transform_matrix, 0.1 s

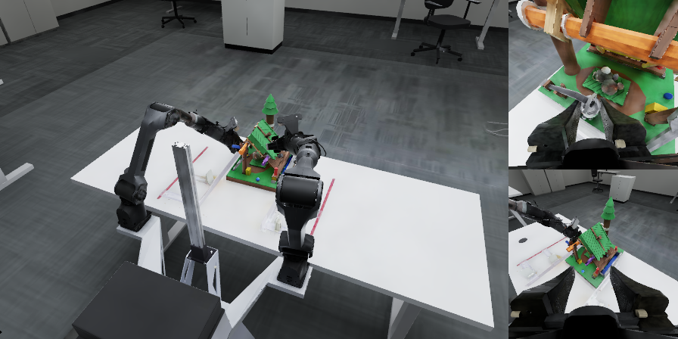R 312 -138 281, 64 56 -53, 66 -75 1, 60. L 500 96 74, 44 -64 -63, -84 -55 -2, 32. Camera -614 -423 926, 72 31 -62, 38 -92 -1
right matrix: 0.389 0.663 0.640 0.312 0.354 -0.749 0.560 -0.138 0.850 0.008 -0.526 0.281; gripper: 0.060
left matrix: 0.330 -0.837 0.436 0.500 -0.535 -0.546 -0.644 0.096 0.778 -0.021 -0.628 0.074; gripper: 0.032

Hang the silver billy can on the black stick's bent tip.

right matrix: 0.388 0.663 0.640 0.312 0.354 -0.748 0.561 -0.138 0.851 0.009 -0.526 0.281
left matrix: 0.339 -0.842 0.419 0.504 -0.539 -0.539 -0.647 0.097 0.771 -0.006 -0.637 0.070; gripper: 0.000
